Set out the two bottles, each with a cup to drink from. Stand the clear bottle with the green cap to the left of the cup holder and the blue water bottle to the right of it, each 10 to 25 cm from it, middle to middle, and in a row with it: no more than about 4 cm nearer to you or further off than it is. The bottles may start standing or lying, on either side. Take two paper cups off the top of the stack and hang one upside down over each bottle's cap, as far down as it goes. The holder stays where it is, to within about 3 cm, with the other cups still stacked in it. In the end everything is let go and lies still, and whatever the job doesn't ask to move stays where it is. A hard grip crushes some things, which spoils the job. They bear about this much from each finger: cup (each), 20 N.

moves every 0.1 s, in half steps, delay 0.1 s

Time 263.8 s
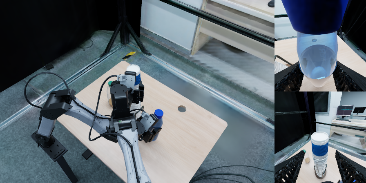C551 R496670403517516597598499483082 L526731387576536553557501418061

L521456535508476478490
L514456532508478478490
L510458531507480481490
L508462528506480482490
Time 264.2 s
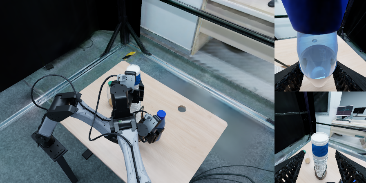C551 R496670404517516597598499483082 L528733388576535555559501419061

L508466528507480484490
L509466526507480484490
L508462525507482484490
L508456525506482482490
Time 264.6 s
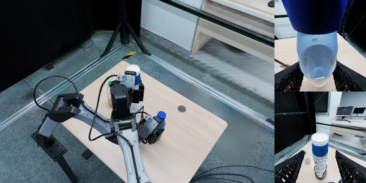C551 R496670404517516597598499483082 L529736388575535556560502420061

L506450523506482482490
L506448523506482482490
L506450523506484482490
L505452525506484482490
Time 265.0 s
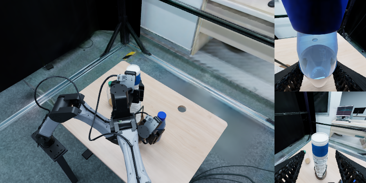C551 R496670404517516597598499483082 L529735389574534557560502420061

L502458522506486485490
L500468518504488489490
L497482515503490495490
L496494511504494499490
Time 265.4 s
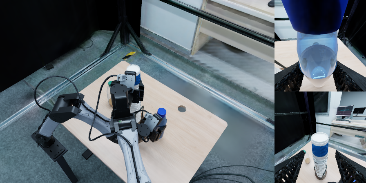C551 R496670404517516597598499483082 L530730391574528562565498424061

L497502505
L498504501
L500508497
L500508497
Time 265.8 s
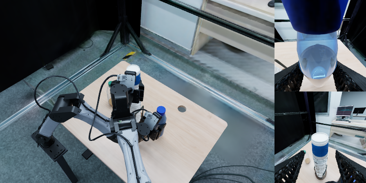C551 R496670404517516597598499483082 L530729392572526564566499425061

L500508497
L499506496
L499504496
L500504497
L500504497
L500504497
R501504520 L499504496498502501508
R502506540 L500504497
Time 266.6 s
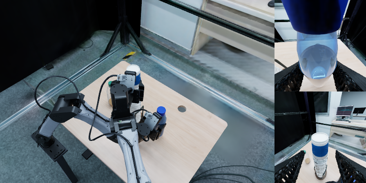C551 R496670404517516597598499483082 L530729392572527564566499425061

R506510560 L500504497
R509510573 L500504497
R507504565503498500495 L500504497
R504494554504498502495 L500504497
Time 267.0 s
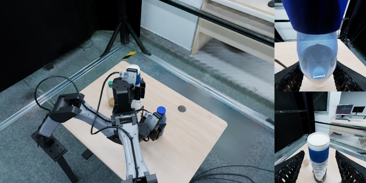C551 R498674412520518596598498480080 L530729392572527564566499425061

R500486544506496500495 L500504497
R499484540506496500500 L499504498
R500490531504498499495 L499504498
R496492524503498500495
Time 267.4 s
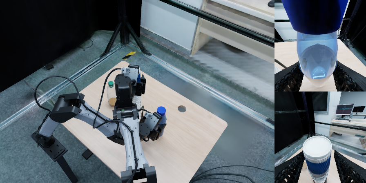C551 R499674416520517597598499480074 L530729392573527563566499425061

R494492518503498500495 L499512498500500500500
R496490517503498500495 L499522498497500497500
R496492517503498500495 L497528500
R496494517503498500495 L497532500
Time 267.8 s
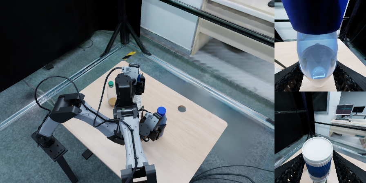C551 R499673418519517597598499480066 L530731392573528563566500424061

R496498514502498499495 L497530500
R498498507500498500495 L497526500
R500496506502498499495 L500516500498500494500
R500496503502498499495 L500512500498498494500
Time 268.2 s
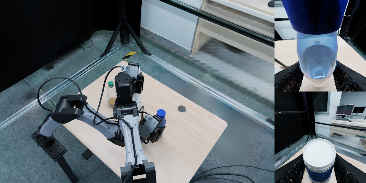C551 R499673419519516597598499481061 L530735391572529563565501424061

R500498503500500500495 L500510500498498494500
R501500502500500500495 L498510501498498494500
R502494499497500500508 L498506501499498493500
R502488496493500498500 L498504501499498493500
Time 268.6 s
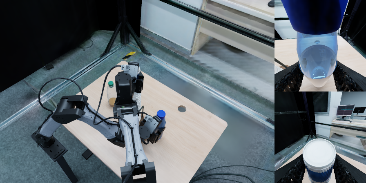C551 R498673419518516597598499482060 L530736391572529563565501424061

R502478493489500499500 L498504501499498493516
R502478490482500497500 L498506501499498496516
R502472490479500497500 L481508493499496498527
R502468490479500497500 L459518485501494507518
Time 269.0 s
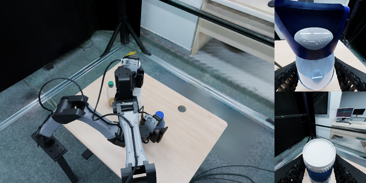C551 R499661419518513597598500482060 L531733391574524562565495424084

R502488490479500497500 L454522486502492512509
R501490492483498496500 L451504476501494504500
R500486494488496495500 L452476467499498496500
R499468498493494495500 L447462461499498490500
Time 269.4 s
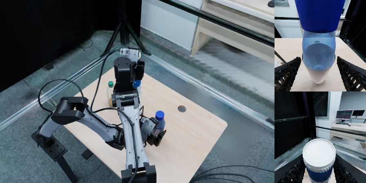C551 R499651419517512598598500483060 L526735388573525564567495426093

R497480497495494497500 L457464471501498492500
R515488480495496497500 L442484484503500503500
R530500467493496495500 L421508496504502515500
R545494454496496495500 L401522500506502523500
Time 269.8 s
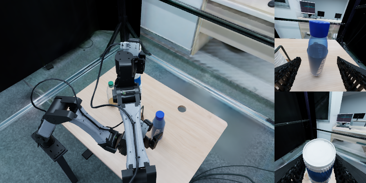C551 R502645419516509598599499484060 L517731384575522562565493424093

R535488452 L424516496505502519500
R537480438503498497500 L433492504506502516500
R537484432506498498500 L430474517505502519500
R547496429 L421464527506502523500
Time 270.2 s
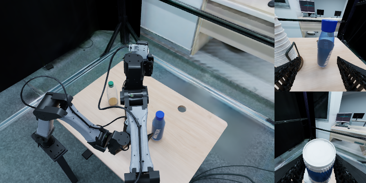C551 R508646414516511598599497485060 L509729383576523561564494423093

R549504438507500499500 L425456529506504523500
R539514444508498501500 L429464531508506528500
R530526449508498501500 L432478534507506533500
R525536455508496501500 L435482534508508538500
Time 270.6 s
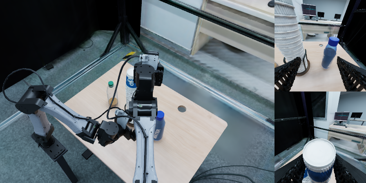C551 R518654407518512598598497483060 L500712388576521562564491424093

R525538455508498501500 L438482531508510538500
R524538457508498501500 L442482530508512538500
R521536456510498499500 L449478530508512535495
R519536458510498499500 L456472529507512533495
